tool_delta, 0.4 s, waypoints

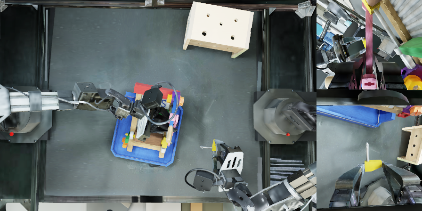R 199 711 -96, -20 81 55, 5 -56 83, 37. L 63 697 -32, 89 28 -37, 16 56 81, 12. Camera 859, 2 100 5, 100 -2 0

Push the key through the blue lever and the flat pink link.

R561585499461493502463 L500500500500500500488
